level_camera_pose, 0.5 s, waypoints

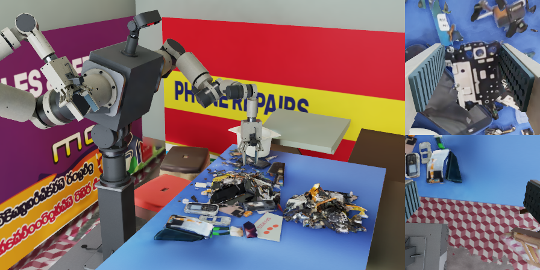R -330 409 1293, 55 82 -16, -32 3 -95, 76. L 206 789 1840, 0 100 0, -98 0 -19, 44. Camera 833, 0 34 94, 100 0 0
R418602573555582484468503405076 L551697710500600500402500481044

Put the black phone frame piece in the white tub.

L550685712499599488400499504031
